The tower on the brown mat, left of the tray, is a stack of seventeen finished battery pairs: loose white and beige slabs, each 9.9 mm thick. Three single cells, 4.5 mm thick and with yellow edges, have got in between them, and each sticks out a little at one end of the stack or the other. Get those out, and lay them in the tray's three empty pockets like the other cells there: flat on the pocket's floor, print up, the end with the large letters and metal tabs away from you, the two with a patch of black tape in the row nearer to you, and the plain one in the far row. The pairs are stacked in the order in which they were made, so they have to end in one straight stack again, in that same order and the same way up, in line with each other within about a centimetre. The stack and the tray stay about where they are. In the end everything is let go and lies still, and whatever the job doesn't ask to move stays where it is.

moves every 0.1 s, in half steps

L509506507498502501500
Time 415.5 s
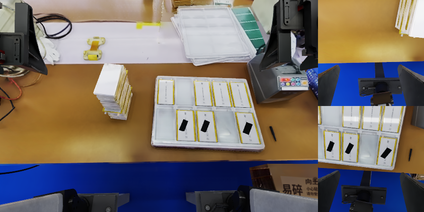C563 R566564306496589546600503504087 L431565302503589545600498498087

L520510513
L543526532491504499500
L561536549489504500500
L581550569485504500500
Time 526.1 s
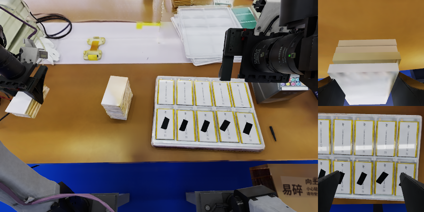C563 R551579313502575567600501496086 L399611313506600499599494486056

L597356539523498497490
L618390532521496498490
L638418527519494499490
L653446516514494497490
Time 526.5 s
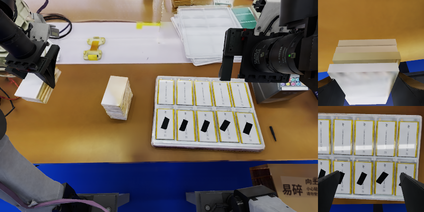C563 R551579313502575567600501496086 L418597318506600505598495483056

L659464510510492498490
L660478501507490497490
L657486495504488499490
L647488497504486499490
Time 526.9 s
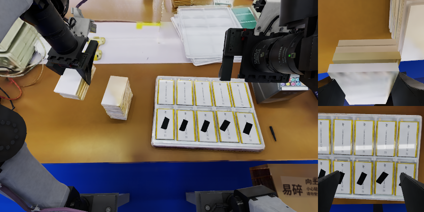C563 R551579313502575567600501496086 L446595318507600505598494481056

L637488499504486500490
L605496503503486501490
L578504512501486504490
L542524518495488504490
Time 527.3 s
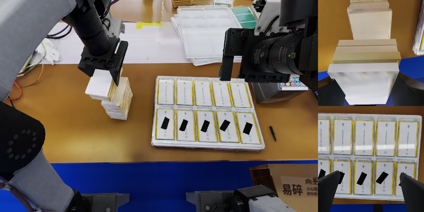C563 R551579313502575567600501496086 L464595317507600505598494482056

L518544519488490507490
L505546517488492507490
L500540517490494506490
L500530515493496505490
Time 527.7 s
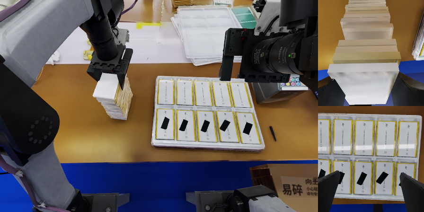C563 R551579313502575567600501496086 L465603318504600497599496486056

L501526513493498505490
L501518513
L501510513
L501502514
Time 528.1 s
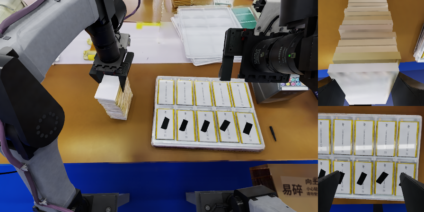C563 R551579313502575567600501496086 L465605318503600494599497487056

L501498514
L501498514
L501500514
L501502508
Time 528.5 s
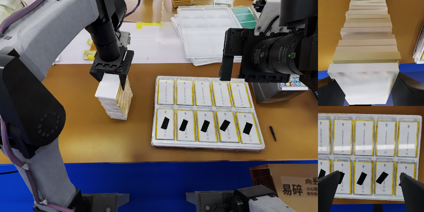C563 R551579313502575567600501496086 L465605320502600495599497487056

L500502504
hold
hold
hold
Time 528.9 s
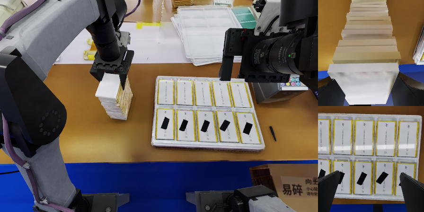C563 R551579313502575567600501496086 L465605320502600495599497487056

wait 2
L500502500
L501506497
L501504497
L500504494
L500504494497500499532
L500504494497500499532
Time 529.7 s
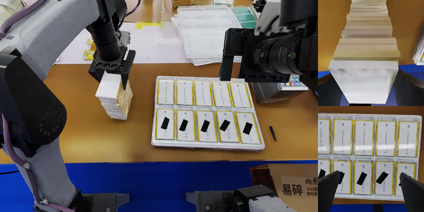C563 R551579313502575567600501496086 L465605320502600496599497487076

L500504494497500499521
L500504494
L500504494
L500504494
L500504494
L500504494
L499494492502500499500
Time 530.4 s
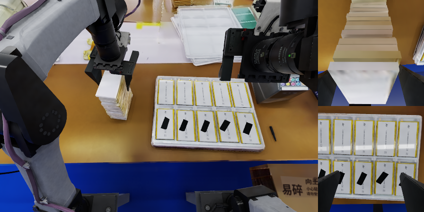C563 R551579313502575567600501496086 L465606320502600495599497487087

L500482494506500500500
L500452496518500497500
L499426498530500494500
L500406494545500493500
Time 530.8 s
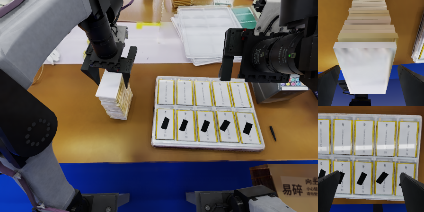C563 R551579313502575567600501496086 L465599319505600505599496487087

L499396487552500494500
L497402471551500497500
L494414464549498498500
L493444466534498499500
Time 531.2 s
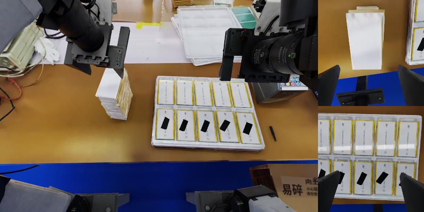C563 R551579313502575567600501496086 L465583315510593535599495485087

L493464477522496502500
L494490491510498503500
L497504499
L498508501
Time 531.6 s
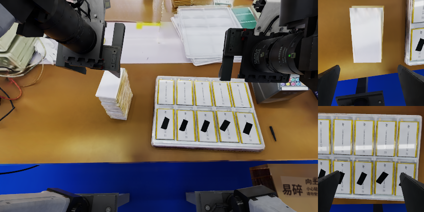C563 R551579313502575567600501496086 L464580313510590542599496485087

L497504503
L497502503
L499502503
hold
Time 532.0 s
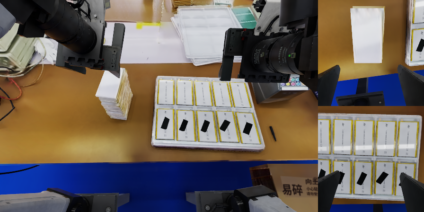C563 R551579313502575567600501496086 L464580313509590542599496485087

hold
hold
hold
hold
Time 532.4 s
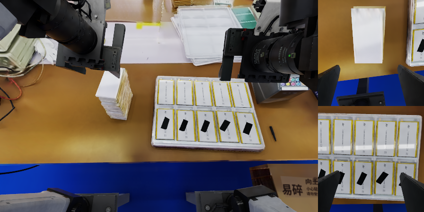C563 R551579313502575567600501496086 L464580313509590542599497486087

hold
hold
hold
hold
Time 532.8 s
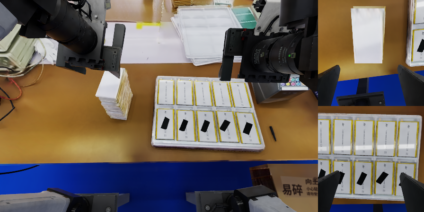C563 R551579313502575567600501496086 L464580313509590542599497486087

hold
hold
hold
hold
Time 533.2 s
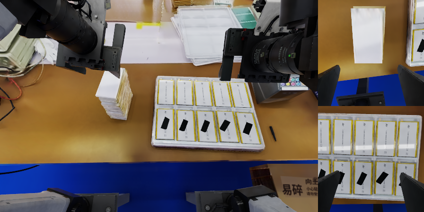C563 R551579313502575567600501496086 L464580313509590542599497486087

hold
hold
hold
hold
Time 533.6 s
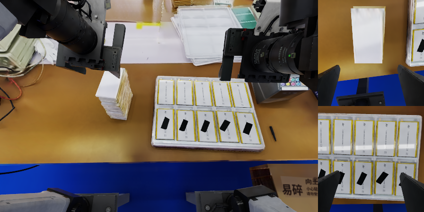C563 R551579313502575567600501496086 L464580313509590542599497486087

done
